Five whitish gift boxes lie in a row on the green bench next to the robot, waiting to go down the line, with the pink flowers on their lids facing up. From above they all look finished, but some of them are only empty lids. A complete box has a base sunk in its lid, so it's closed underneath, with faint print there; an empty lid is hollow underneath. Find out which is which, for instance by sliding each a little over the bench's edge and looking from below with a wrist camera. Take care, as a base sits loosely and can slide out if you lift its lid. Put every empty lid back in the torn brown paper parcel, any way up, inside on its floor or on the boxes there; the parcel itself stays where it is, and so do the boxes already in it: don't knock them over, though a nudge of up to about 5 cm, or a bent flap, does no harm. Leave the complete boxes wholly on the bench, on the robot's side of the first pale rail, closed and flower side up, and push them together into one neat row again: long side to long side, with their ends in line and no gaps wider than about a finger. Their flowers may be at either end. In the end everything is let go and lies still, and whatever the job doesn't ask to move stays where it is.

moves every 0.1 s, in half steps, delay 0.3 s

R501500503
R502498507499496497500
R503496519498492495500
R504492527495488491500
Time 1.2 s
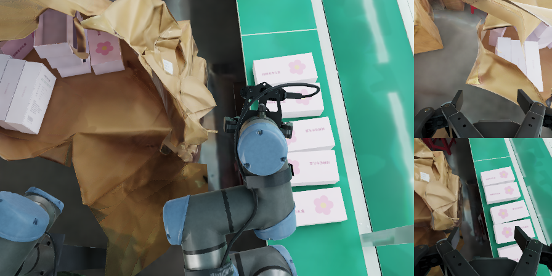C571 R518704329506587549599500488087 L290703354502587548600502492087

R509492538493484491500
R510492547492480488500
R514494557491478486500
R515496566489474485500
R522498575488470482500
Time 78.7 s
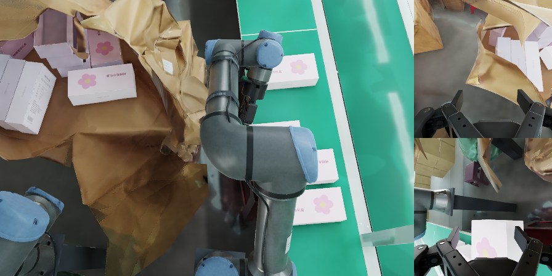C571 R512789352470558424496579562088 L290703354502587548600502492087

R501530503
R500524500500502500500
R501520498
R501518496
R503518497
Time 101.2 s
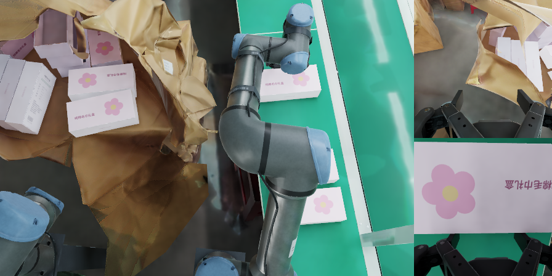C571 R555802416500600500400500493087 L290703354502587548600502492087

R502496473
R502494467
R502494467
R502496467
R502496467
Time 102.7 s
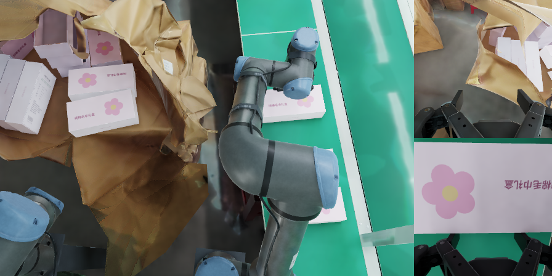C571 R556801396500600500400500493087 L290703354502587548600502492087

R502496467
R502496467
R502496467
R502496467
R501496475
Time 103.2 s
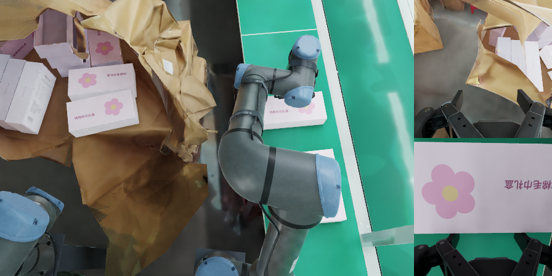C571 R557801390500600500400500493087 L290703354502587548600502492087

R501496475
R502496473
R502496467
R504496467
R504496467
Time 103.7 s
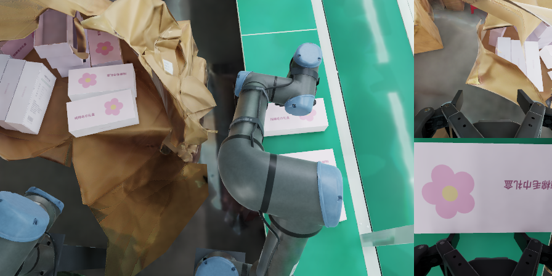C571 R557801383500600500400500493087 L290703354502587548600502492087

R502498467
R501496475
R501498475
R502496473
R502498467
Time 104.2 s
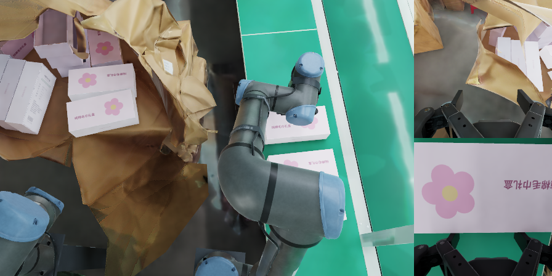C571 R558801376500600500400500493087 L290703354502587548600502492087

R502496467
R502496467
R503496465
R504496474
R504498474
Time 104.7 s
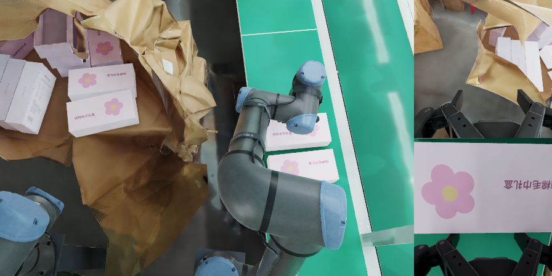C571 R558801369500600500400500493087 L290703354502587548600502492087

R502498473
R502498467
R502496467
R502496467
R502498467
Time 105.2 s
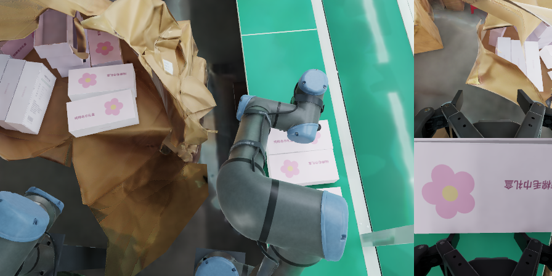C571 R559801363500600500400500493087 L290703354502587548600502492087

R501498475
R501486487
R500472500
R500464504
R500464506
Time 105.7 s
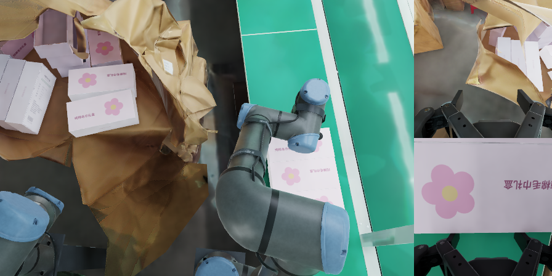C571 R559801356500600500400500493087 L290703354502587548600502492087

R500464506
R500470506
R500470506
R499468504
R498462506
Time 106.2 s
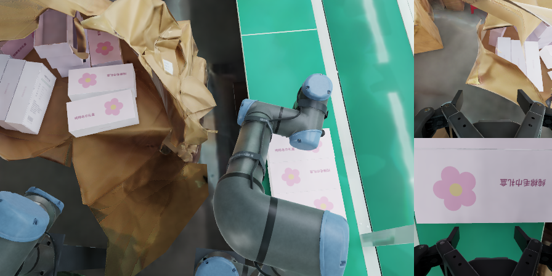C571 R559794357500600500400500493087 L290703354502587548600502492087

R498462506
R499464508
R500470506
R499482504
R499492502
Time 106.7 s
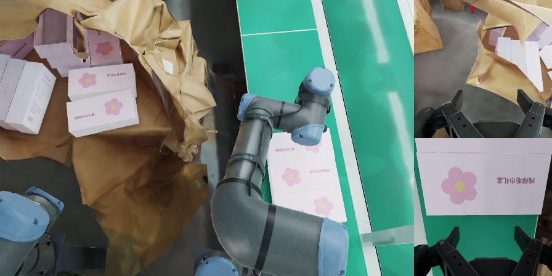C571 R559788358500600500400500493087 L290703354502587548600502492087

R499496502
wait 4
R501482496
R507442483
R513388462
R519340436
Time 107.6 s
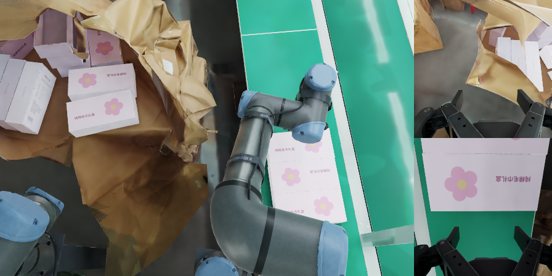C571 R559785358500600500400500493087 L290703354502587548600502492087

R515312413
R509308396
R500324390
R497360400
R495410431
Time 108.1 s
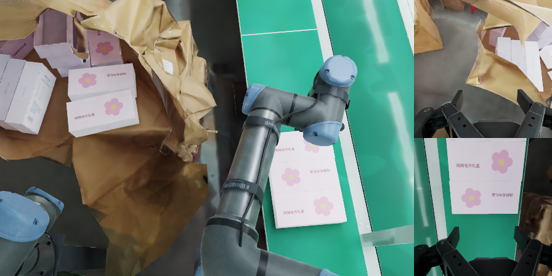C571 R561755346500600500400500493087 L290703354502587548600502492087

R498460467
R499490491
hold
hold
hold
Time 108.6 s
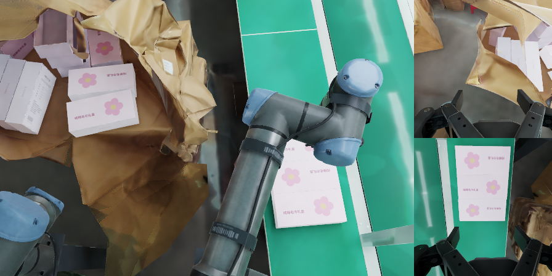C571 R561731330500600500400500493087 L290703354502587548600502492087

hold
hold
hold
hold
hold
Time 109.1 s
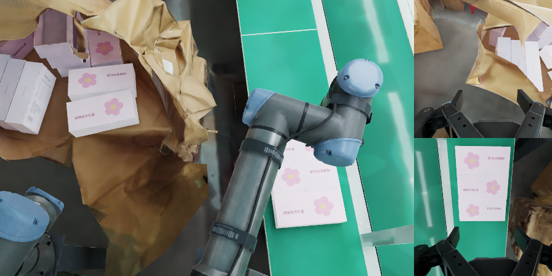C571 R561731329500600500400500493087 L290703354502587548600502492087

hold
hold
hold
hold
hold
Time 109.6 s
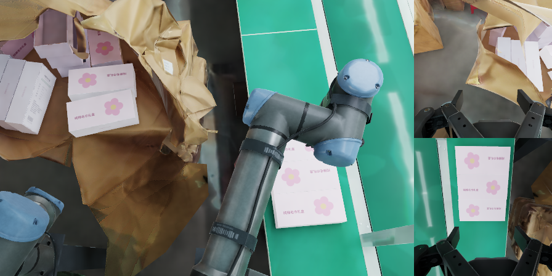C571 R561731329500600500400500493087 L290703354502587548600502492087

hold
hold
hold
hold
hold
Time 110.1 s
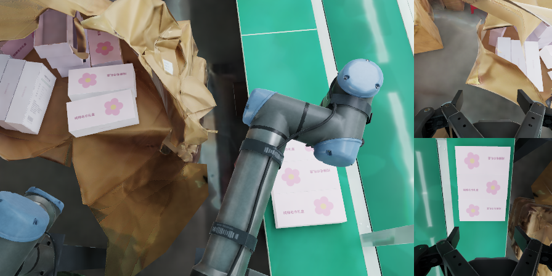C571 R561731329500600500400500493087 L290703354502587548600502492087

done
